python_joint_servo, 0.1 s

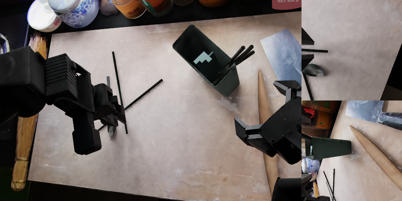R joints 39 -15 1 -148 -162 -47 -47, 281 -156 174, 54 54 -64, -71 70 -1, 81. L joints -25 51 -60 -106 -40 -21 -76, 274 179 61, -14 -7 -99, -37 93 -2, 16. Camera 144 -195 735, 23 39 -89, 9 -92 -37
right.servo_j([0.678, -0.265, 0.012, -2.577, -2.835, -0.815, -0.816])
right.gripper.move(0.081)
left.servo_j([-0.440, 0.889, -1.049, -1.843, -0.698, -0.368, -1.332])
left.gripper.move(0.016)

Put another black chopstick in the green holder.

right.gripper.move(0.082)
left.servo_j([-0.437, 0.881, -1.066, -1.854, -0.747, -0.369, -1.332])
left.gripper.move(0.015)
